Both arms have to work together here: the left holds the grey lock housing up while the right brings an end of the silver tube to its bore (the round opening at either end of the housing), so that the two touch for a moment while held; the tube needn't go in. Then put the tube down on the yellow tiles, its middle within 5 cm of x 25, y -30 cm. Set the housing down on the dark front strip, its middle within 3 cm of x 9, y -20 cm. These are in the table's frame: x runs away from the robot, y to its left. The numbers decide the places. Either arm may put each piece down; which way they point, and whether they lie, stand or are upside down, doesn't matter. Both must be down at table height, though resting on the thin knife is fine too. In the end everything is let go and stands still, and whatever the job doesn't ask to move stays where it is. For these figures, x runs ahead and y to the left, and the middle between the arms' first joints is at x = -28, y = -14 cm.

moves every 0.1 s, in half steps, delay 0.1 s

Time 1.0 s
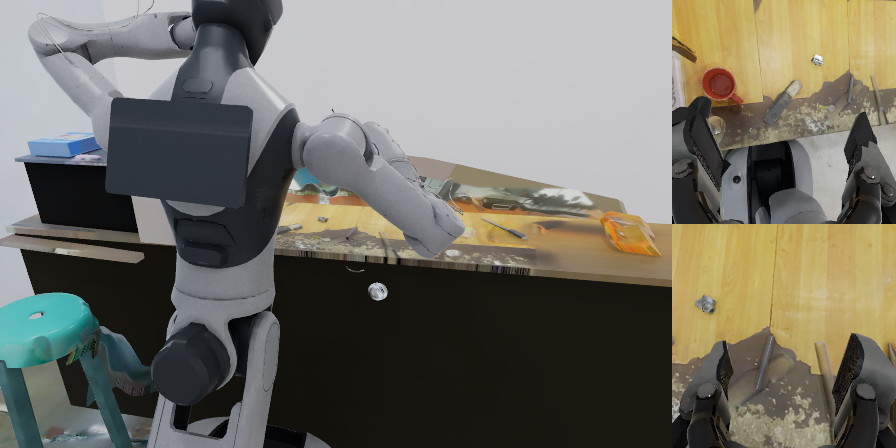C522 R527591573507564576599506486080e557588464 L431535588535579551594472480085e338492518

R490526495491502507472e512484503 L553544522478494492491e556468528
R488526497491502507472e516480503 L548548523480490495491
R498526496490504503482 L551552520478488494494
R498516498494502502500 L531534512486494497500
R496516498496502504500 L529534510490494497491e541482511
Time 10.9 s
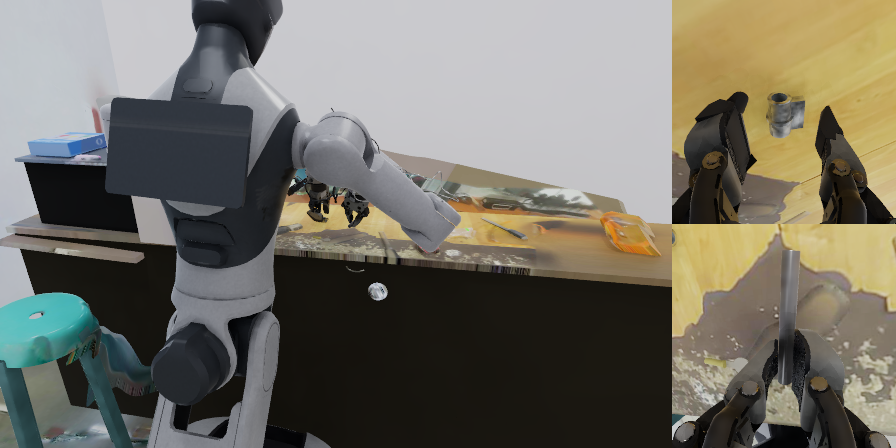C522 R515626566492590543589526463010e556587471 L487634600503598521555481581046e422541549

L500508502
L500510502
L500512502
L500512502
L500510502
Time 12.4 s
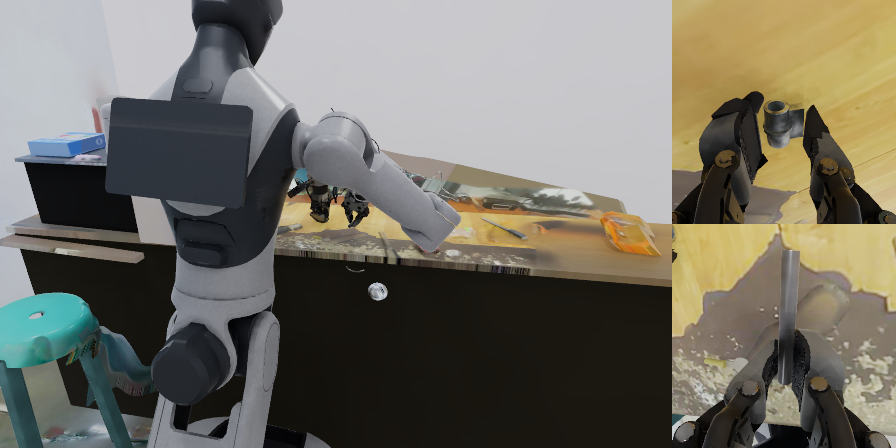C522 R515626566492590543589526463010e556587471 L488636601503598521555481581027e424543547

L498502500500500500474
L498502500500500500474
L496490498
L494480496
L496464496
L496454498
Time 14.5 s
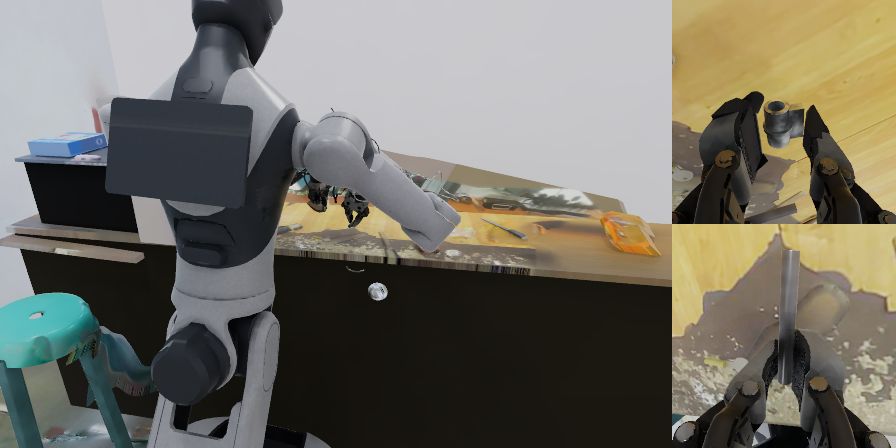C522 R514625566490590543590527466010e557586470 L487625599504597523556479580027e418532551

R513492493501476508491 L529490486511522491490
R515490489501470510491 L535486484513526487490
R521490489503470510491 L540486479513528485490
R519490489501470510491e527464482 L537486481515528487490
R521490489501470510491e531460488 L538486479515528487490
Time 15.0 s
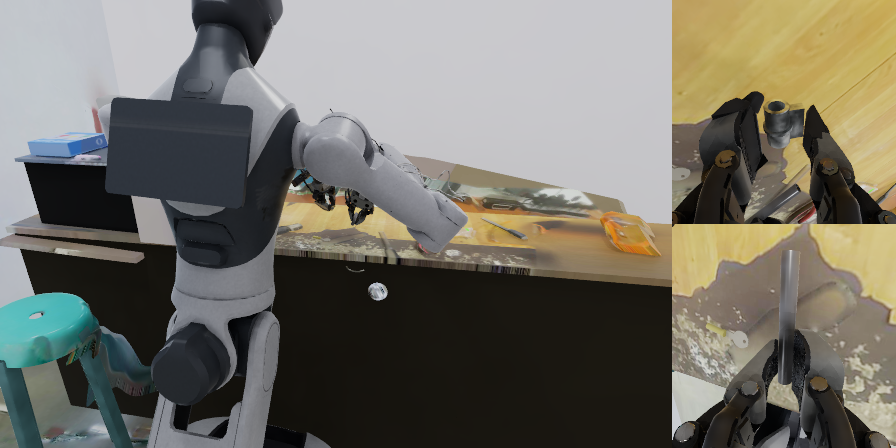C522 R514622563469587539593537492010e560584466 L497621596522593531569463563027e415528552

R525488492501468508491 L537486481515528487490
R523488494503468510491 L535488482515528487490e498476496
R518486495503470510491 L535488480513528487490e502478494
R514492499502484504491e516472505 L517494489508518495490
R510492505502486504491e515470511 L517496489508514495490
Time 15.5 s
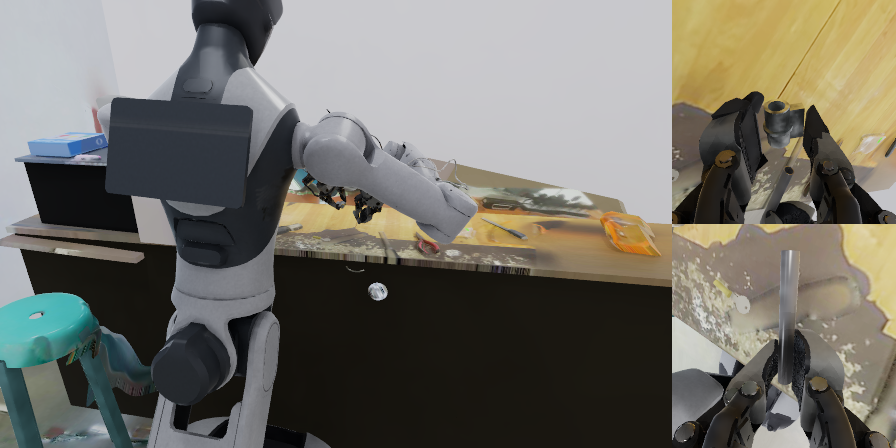C522 R517619561453582531588544517010e563578465 L506618591539585534575449542027e414524552

R510494501500480504491 L523494490511516491490
R512494503500482506491 L521494487509518493490
R504494504502490504491 L511498493504510496490
R499498510502494502491e507482515 L506498498502506498490
R495498514500494502491e509478519 L506500496502506498490
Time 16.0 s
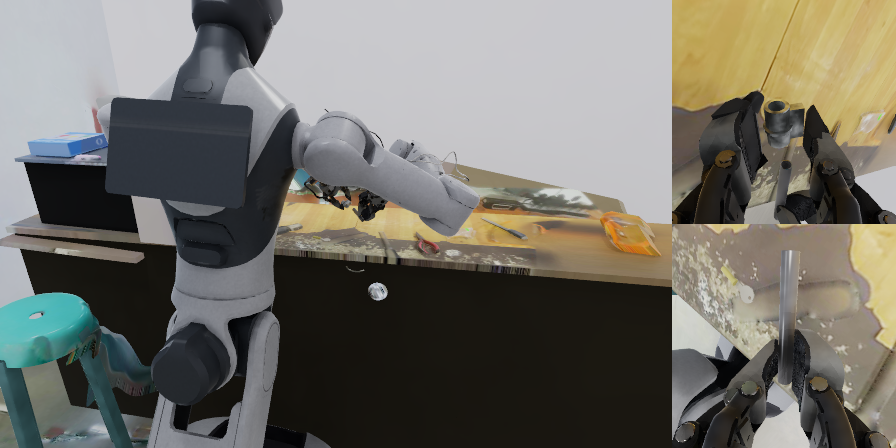C522 R517618562445580525583547529010e565575469 L510616589548581534576442530027e413523552

R503500514500494500491 L506498498504506498490
R501498514500494500491 L506498496504504498490
R495498514500494502491 L506500496502504498490
R495498516502494502491e503486518 L506500494502506498490
R497500512e507480513 L504500496
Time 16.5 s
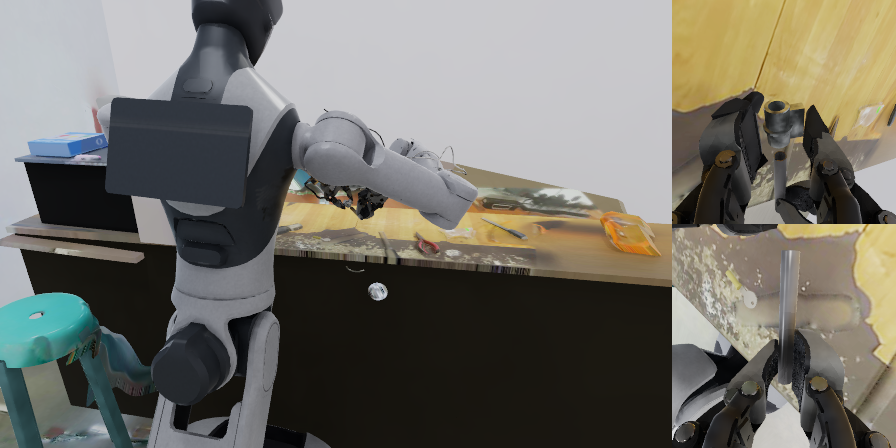C522 R516617565443579522581548534010e565573472 L512616589551579534576440525027e413523552

R504500504
hold
hold
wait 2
R500498504
R497498508
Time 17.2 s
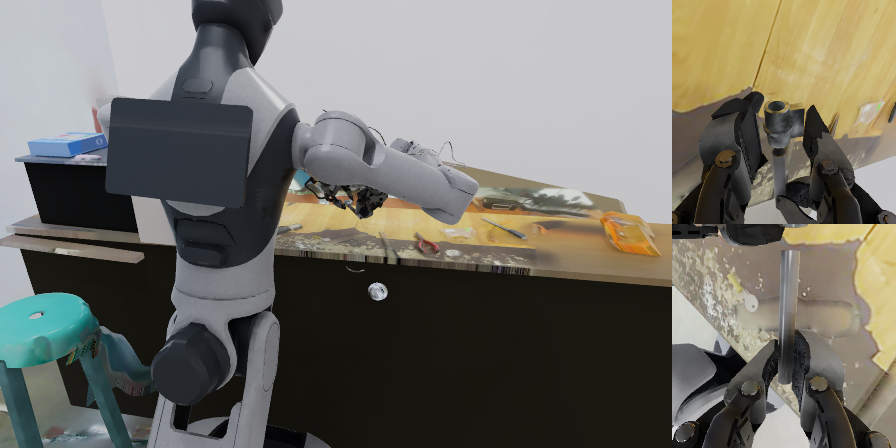C522 R517617565444579522581548534010e566571474 L512616589551579534576440525027e413523552

R495498512
R495498512
R495498512e505484514
R495498512e505480512
R501500508
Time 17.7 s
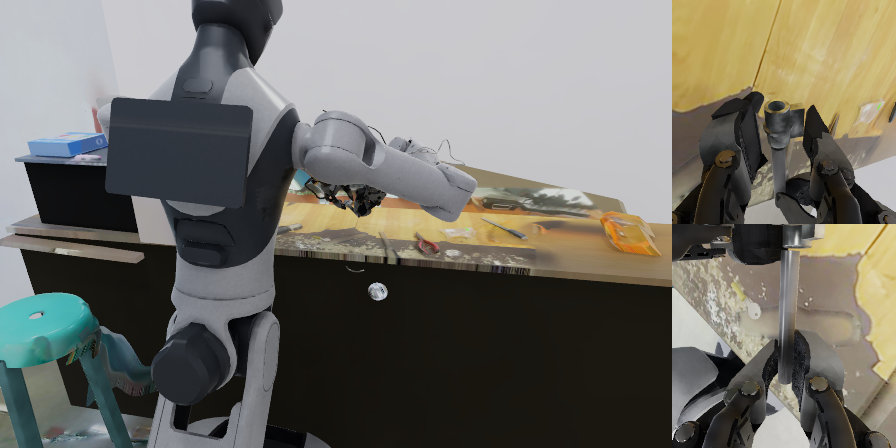C522 R516617568443579522581548534010e566570476 L512616589551579534576440525027e413523551

R502498506
R498500506
R498500506
R498500506e503484508
R500500500
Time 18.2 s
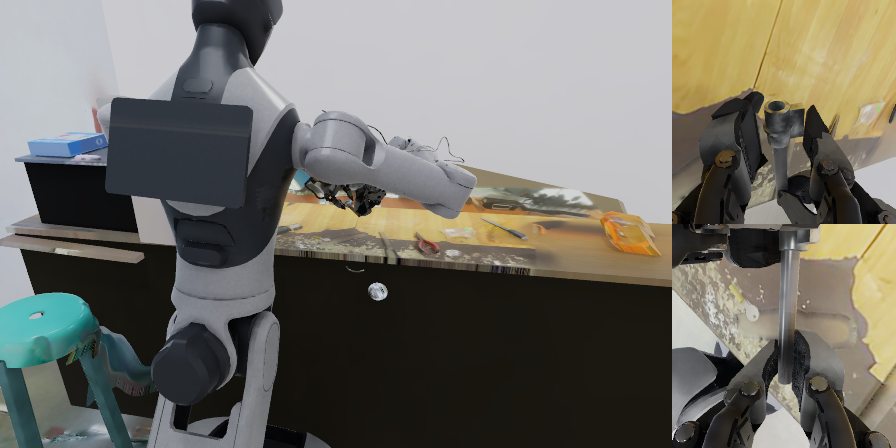C522 R515617568443579522581548534010e566569477 L512616589551579535576440525027e413523551

R500500500 L502500496
hold
hold
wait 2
R500500494 L500500504
R503500484 L497500508
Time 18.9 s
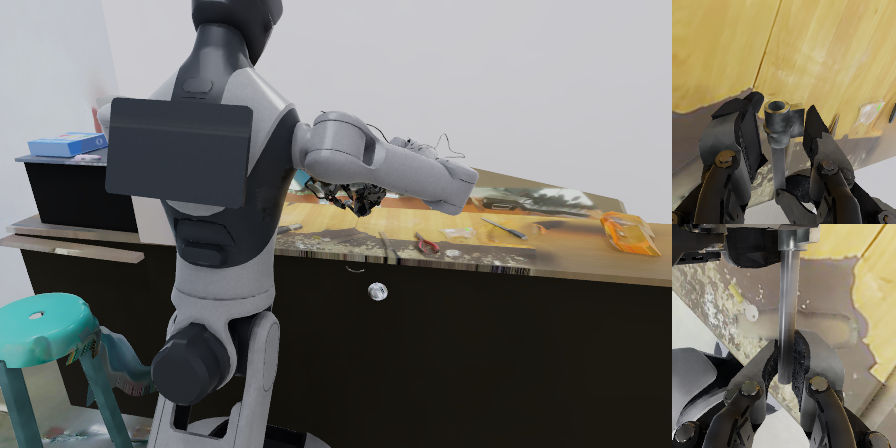C522 R515617568444580522581548534010e567567477 L512616589551579534576440525027e413523552

R505502484500500498491 L487502507498492502490
R509506491498498494491 L475504508496482504490
R506508494500498494491 L464508494492472505490
R504506496500498494491 L455510481490466505490
R499512512501498488491e499490516 L454510471487466507490
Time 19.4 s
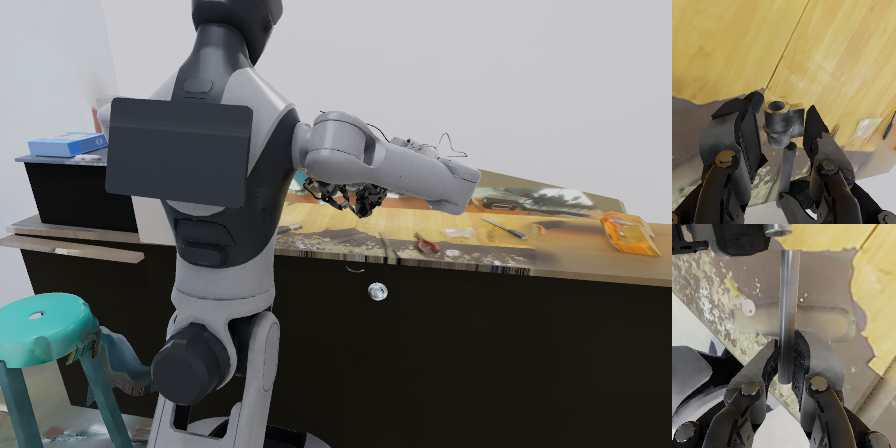C522 R516618566446581523582545535010e567566477 L506618586542583537572444542027e412522552

R496516528503498484491e494494534 L454508471487464507490
R491512539505496484491 L456506471487464507490
R491512541503496484491 L456510469487464507490
R489514543503496486491 L456510469487464507490e500496500
R489514543503496486491 L454512467487464507490e496502502
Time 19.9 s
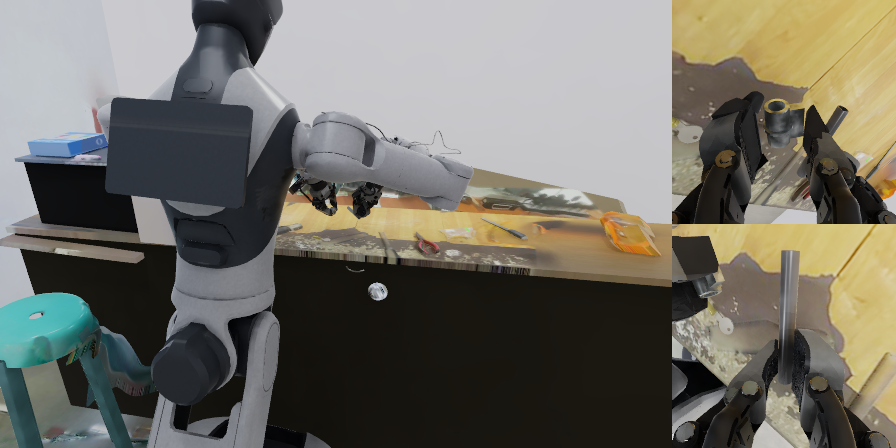C522 R515621575458587525587531539010e564566484 L494620577524590537556456570027e410522553

R491516543503496484491 L456510469489464507490
R489514545503496484491 L456512467487464507490
R487518543503498484491e479492547 L454514467487464507490
R489522541503498486491e479490545 L454514469487464507490e479540515
R493524540503496484491 L456518469485464507490e477550516
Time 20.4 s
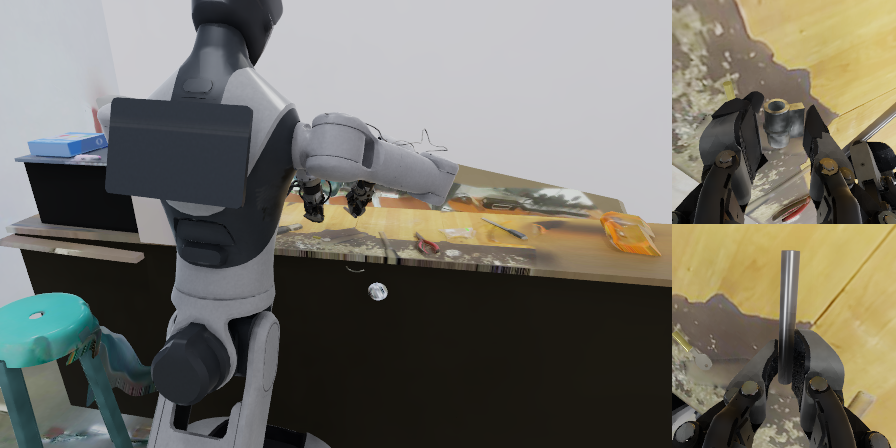C522 R513626587470591528589516542010e559567495 L482623568505595532530468590027e409526554

R493524540503496484491 L458520465484462505490
R490524523501498488491 L458522467485464507490
R495524508500498494491 L464522473489470507490
R500518500 L473518484492478505490
R504518498498500498491 L484520495496486504490e496528504
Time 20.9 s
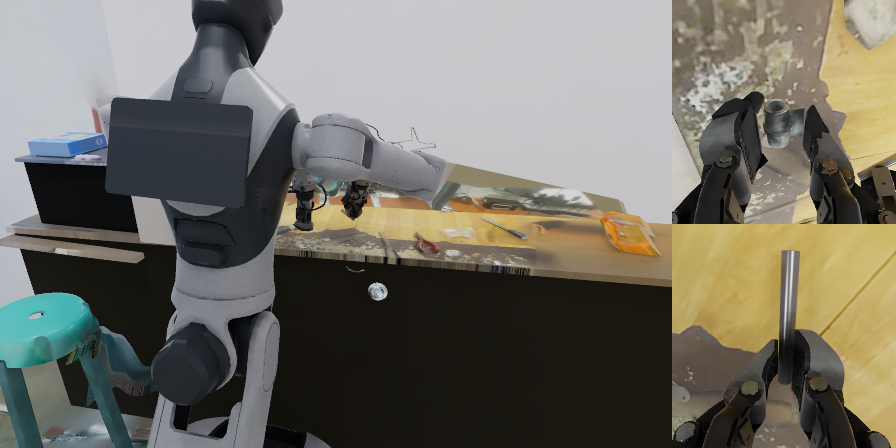C522 R512631592476593529589509544010e555567500 L475628560494597523508478597027e407533555

R502518498 L492524501496488502490
R500518498498500496491 L494524502496490502490
R502516498 L494520502498492502490
R500514498 L494516502500494502490
R502510496 L494512502
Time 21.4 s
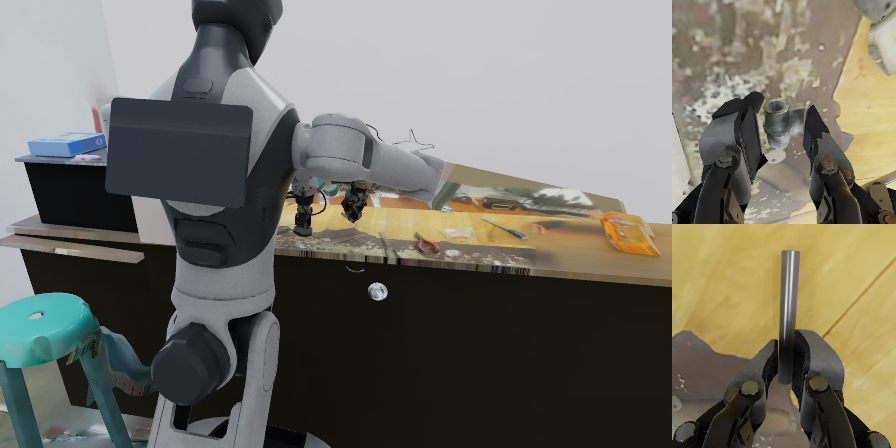C522 R512633592478593529590507544010e554567501 L474632560492598520500480598027e407537555

R502512496e502494502 L496512504
R502516496e502494502 L498514506
R508514499 L496514506
R508510499 L496510504
R504508498 L496508504
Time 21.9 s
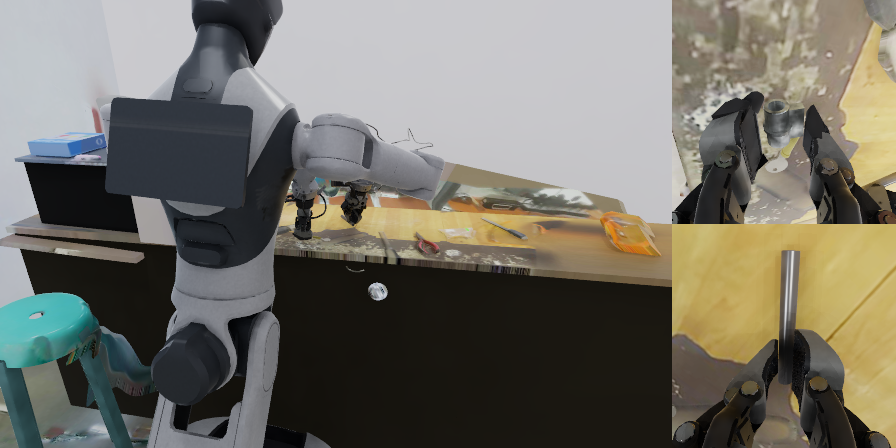C522 R512635592478593529590508544010e554567501 L474635560492598519500481598027e408539555

R502506498 L498506506
R502506496 L496504506
R502506496 L496502506
R502506496 L496502504
R502506496 L496502504
R502504498 L498500504
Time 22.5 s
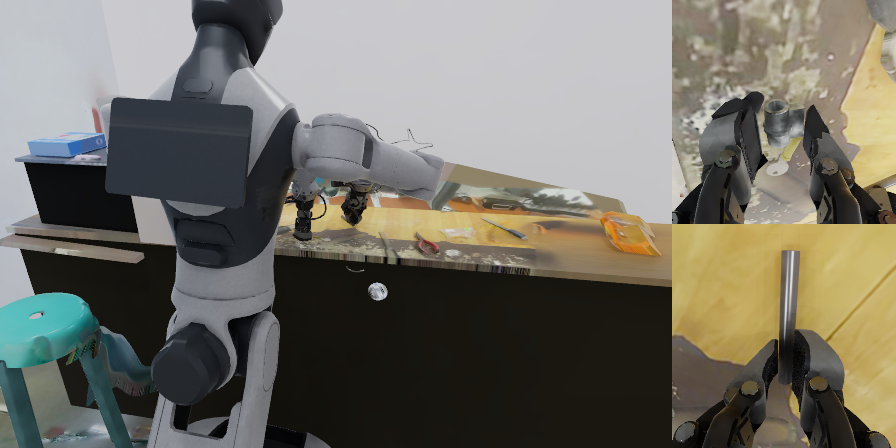C522 R512636592478593529590508544010e554567501 L474635560491598520500480598027e408539555

L498500504
hold
hold
hold
R500500500500500500516 L500500500500500500517
R500500500500500500516 L500500500500500500517
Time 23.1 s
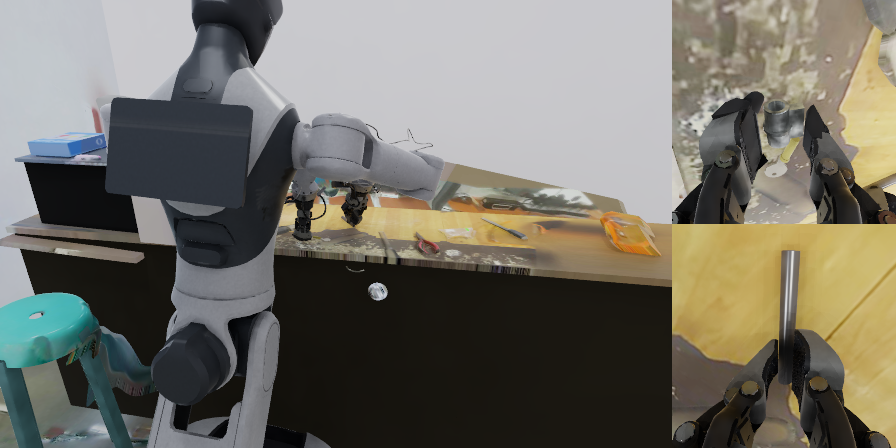C522 R512636592478593529590508544012e554567501 L473635560491598520500480598028e408539555

R500500500500500500513 L500500500498500500515
hold
hold
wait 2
R500488500 L500488500
R500476500 L500476500
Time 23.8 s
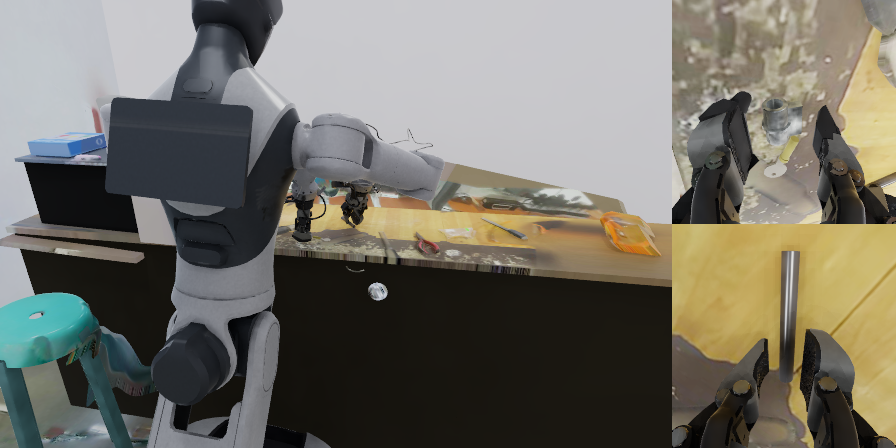C522 R512636592478594528590508544024e555567501 L473635560491598519500481598042e407539555

R506462498 L498464502
R514456497 L494460500
R525442492 L488444499
R529430488 L484430497
R529436492 L488436499
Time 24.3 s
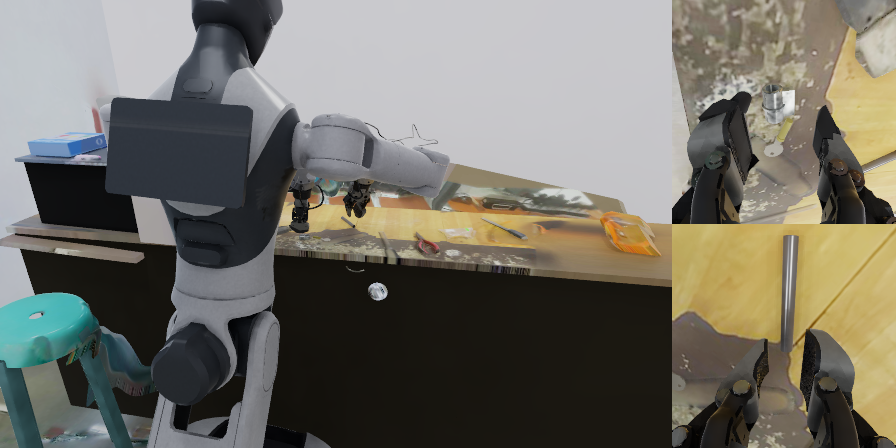C522 R515625589478594527589508544024e557564499 L471623559490598519500481598042e404535556

R522448496 L492452499
R512470497 L496474500
R504484502 L500490500
R500496502
R500496502
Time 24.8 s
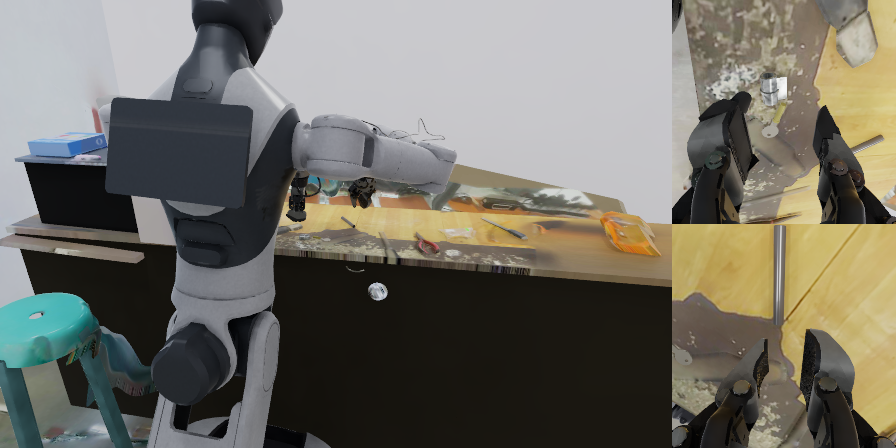C522 R518620588478593528590508544024e560561497 L470617559491598519500481598042e400532557

R500496502
R500496502
R500496500
hold
hold
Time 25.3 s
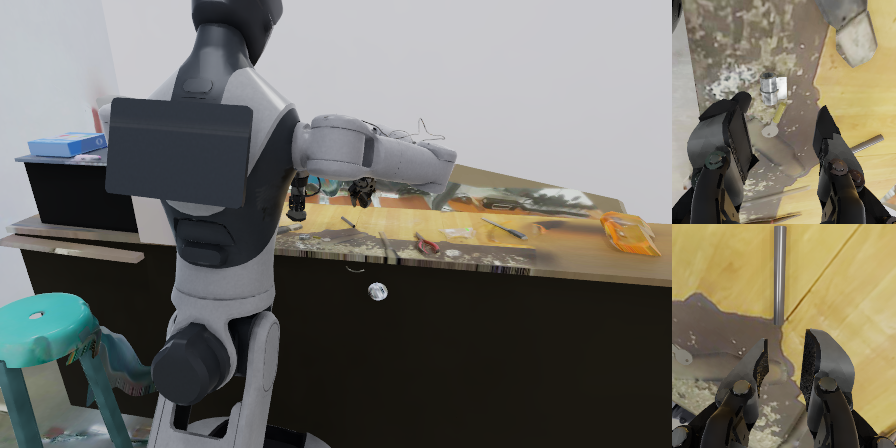C522 R518619588478593528590508544024e560561497 L470617559491598519500481598042e400532557

hold
hold
hold
hold
hold
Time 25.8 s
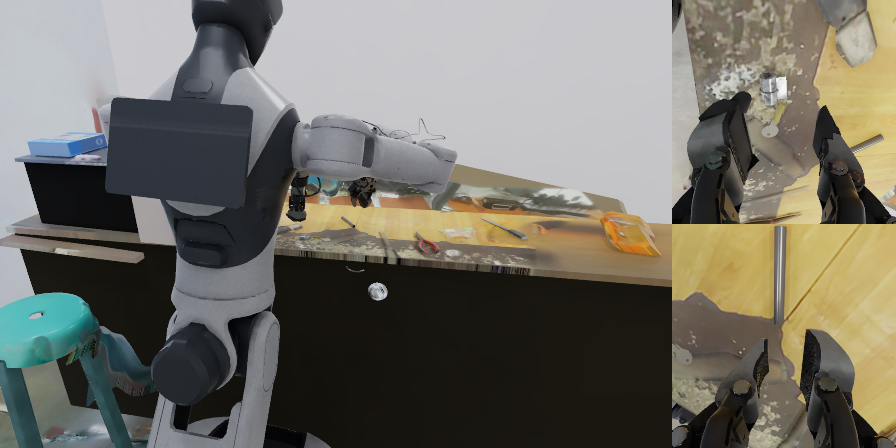C522 R518619588478593528590508544024e560561497 L470617559491598519500481598042e400532557

done
